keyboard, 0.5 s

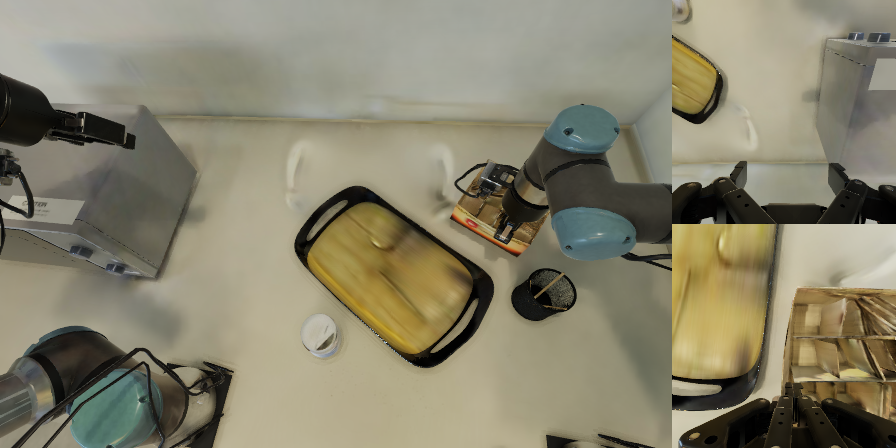R 288 661 305, 0 100 0, 60 0 80, 3. L -396 364 355, 9 89 45, -98 1 17, 87. Camera 781, -9 88 46, 100 10 0

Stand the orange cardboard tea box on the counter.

R> d103 f24 w13 x3
